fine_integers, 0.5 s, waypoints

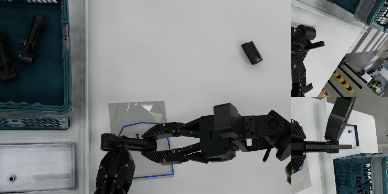R 405 -7 88, 2 78 -62, 99 -9 -8, 30. L 387 58 120, 88 -31 -37, -3 -80 61, 10. Camera 295 193 846, 26 -25 -93, -6 -97 24
40485,-747,8771,-17824,-15622,-7781,2987,38682,5771,12031,21760,4016,13043,1015

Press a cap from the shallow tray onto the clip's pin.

40466,-788,8788,-17759,-15627,-7818,0,39230,5839,12004,21756,4008,13041,0
